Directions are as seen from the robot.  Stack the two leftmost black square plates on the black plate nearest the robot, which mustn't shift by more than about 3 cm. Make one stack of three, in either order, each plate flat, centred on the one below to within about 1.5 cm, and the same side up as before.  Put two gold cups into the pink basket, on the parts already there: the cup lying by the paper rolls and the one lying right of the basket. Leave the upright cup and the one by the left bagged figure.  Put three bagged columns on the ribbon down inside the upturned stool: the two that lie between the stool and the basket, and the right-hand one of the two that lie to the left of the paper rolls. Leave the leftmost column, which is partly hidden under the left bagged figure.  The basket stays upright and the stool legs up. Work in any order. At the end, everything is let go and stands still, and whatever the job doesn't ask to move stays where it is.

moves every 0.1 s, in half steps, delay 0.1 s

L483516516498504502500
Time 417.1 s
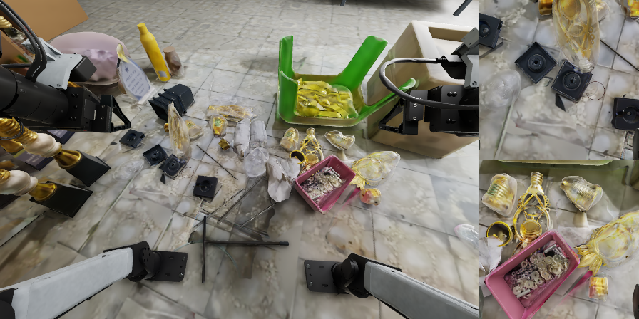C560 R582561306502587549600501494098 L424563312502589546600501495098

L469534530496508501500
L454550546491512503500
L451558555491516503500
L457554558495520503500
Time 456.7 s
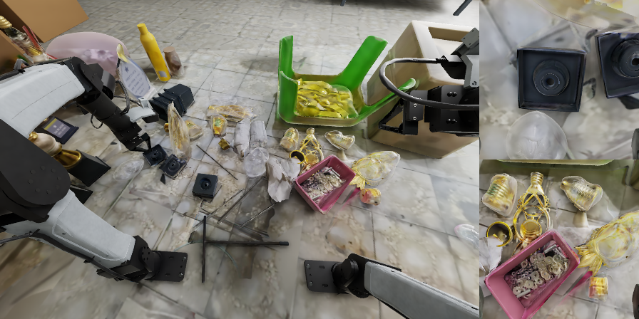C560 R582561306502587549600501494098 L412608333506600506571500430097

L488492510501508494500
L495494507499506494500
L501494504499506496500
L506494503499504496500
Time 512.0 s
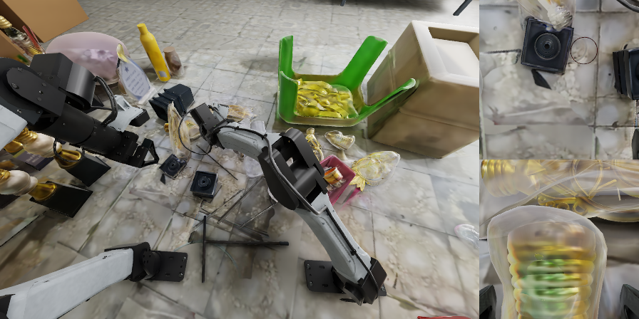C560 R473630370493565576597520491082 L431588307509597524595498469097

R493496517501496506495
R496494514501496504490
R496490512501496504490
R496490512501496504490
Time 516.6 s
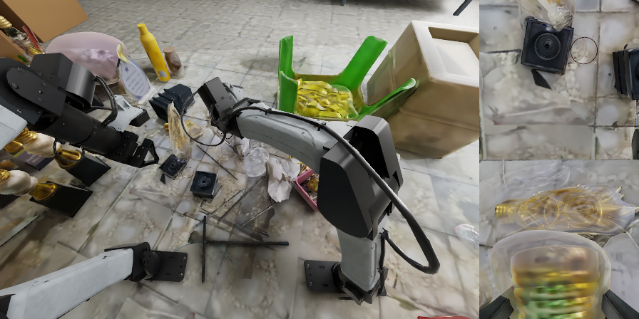C560 R488604359494565576598520491050 L431588307509597524595498469097

R556452480
R559444483508498501500
R562436481510496502500
R577438472508496501500
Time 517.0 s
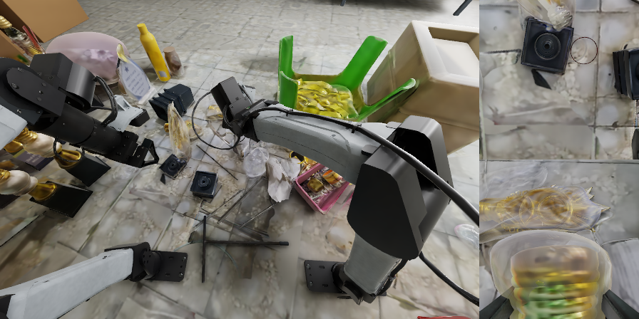C560 R498602354497565576598516490050 L431588307509597524595498469097

R555438482510496504500
R553440484510494504500
R554446480508492503500
R570454468506492501500
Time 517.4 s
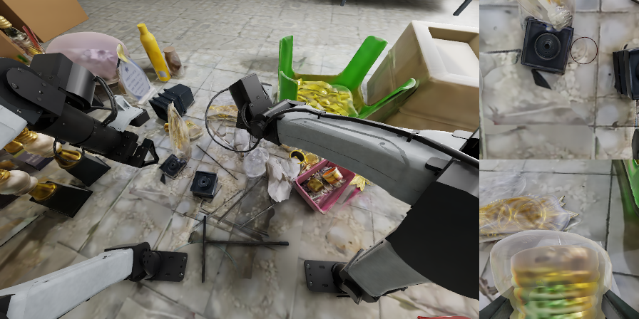C560 R509597351500564577598514488050 L431588307509597524595498469097

R552452478506492503500
R550448479508492503500
R550450475508492503500
R566458466506492501500
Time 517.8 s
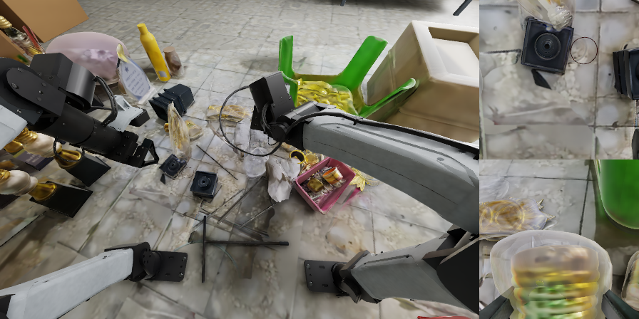C560 R520594347501563577598513488050 L431588307509597524595498469097

R550460475506492503500
R552456480506492503500
R554462480506490501500
R571466475504490499500
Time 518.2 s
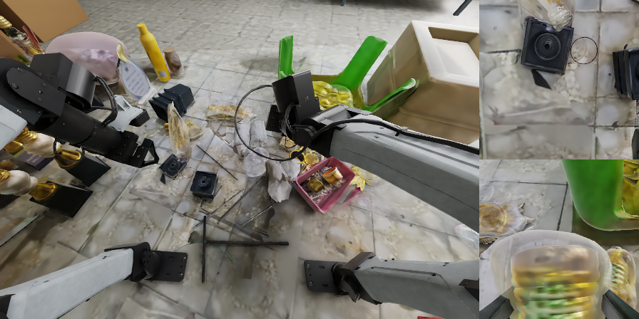C560 R531591343503563578598512487050 L431588307509597524595498469097

R552468480504490501500
R549468496506490501500
R552476504504488499500
R569484509502488498500
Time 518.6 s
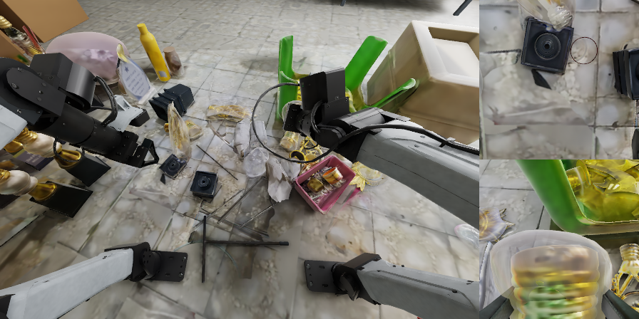C560 R542588341505562578598511486050 L431588307509597524595498469097

R549478508504488501500
R539474520508486501500
R536476532510484502500
R547478546510486500500
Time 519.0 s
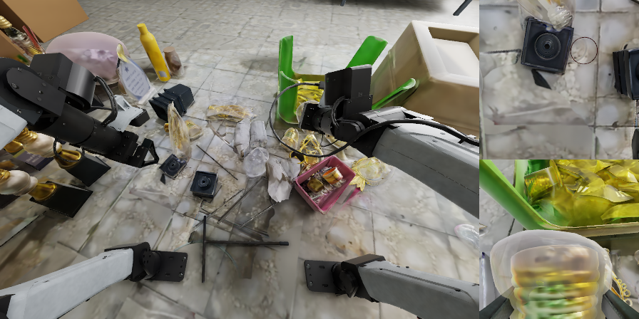C560 R554590343507564577598508485050 L431588307509597524595498469097

R538480540510488500500
R526486557508486499500
R517482573510486500500
R527478589512488500500
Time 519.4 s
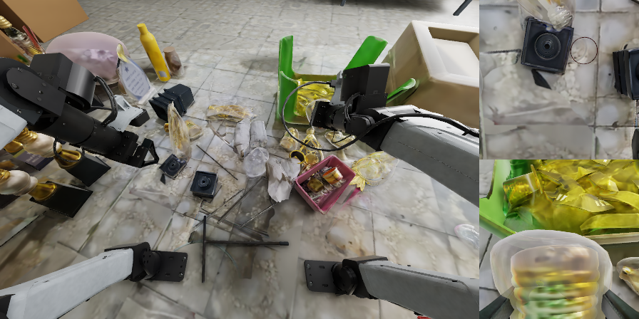C560 R563592348508564576599506484050 L431588307509597524595498469097

R521472572512490500500
R519472574512488500500
R514472581514488500500
R521478598514488500500
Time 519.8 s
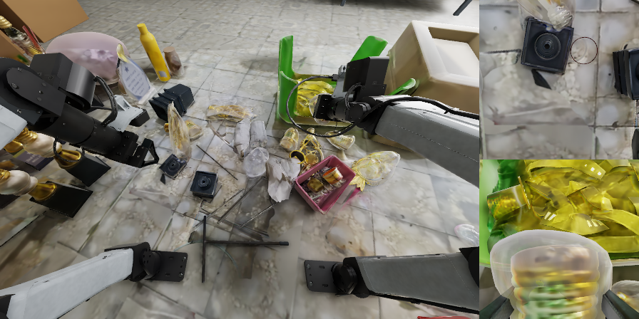C560 R568593357509564577599505484050 L431588307509597524595498469097

R517480575512490500500
R517482575510490500500
R518478580512490498500
R523478597512490498500
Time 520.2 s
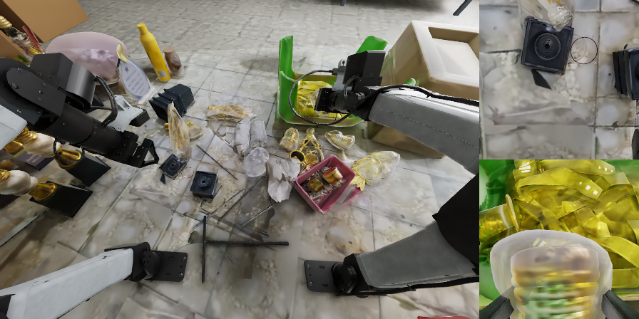C560 R573595368510563577599504484050 L431588307509597524595498469097

R519484574510490500500
R519488572508490499500
R521488576508490499500
R526488593509490497500
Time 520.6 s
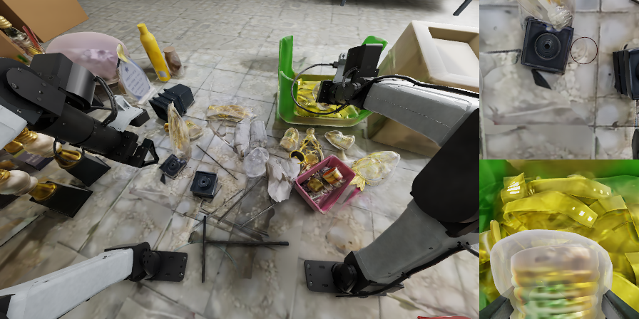C560 R577596379512561579599502484050 L431588307509597524595498469097

R520496568504490499500
R519508562502490498500
R519512562500490498500
R522510576502490498500
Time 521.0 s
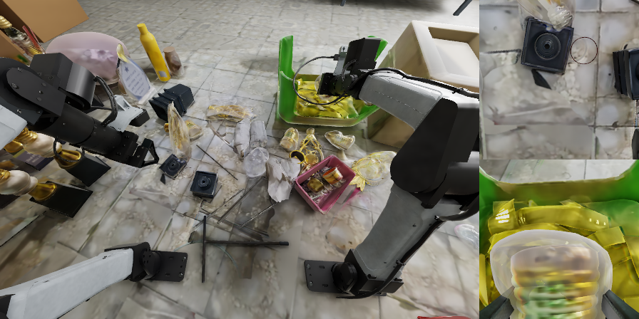C560 R582596391513558581599501484050 L431588307509597524595498469097

R523524572500492498500
R521534562498492500500
R510530540496490501500
R503532533496490501500
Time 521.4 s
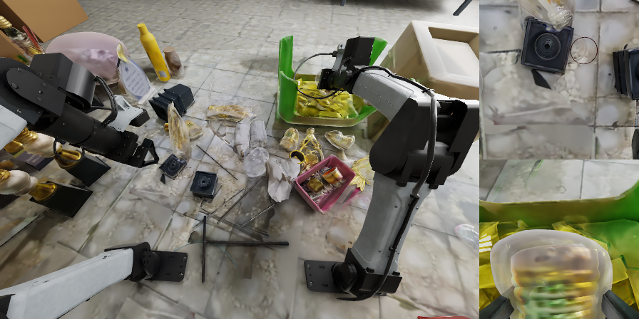C560 R586600402514556581599499483050 L431588307509597524595498469097

R500528528498490502500
R501526533500490502500
R500520524500490502500
R499520520500490502500
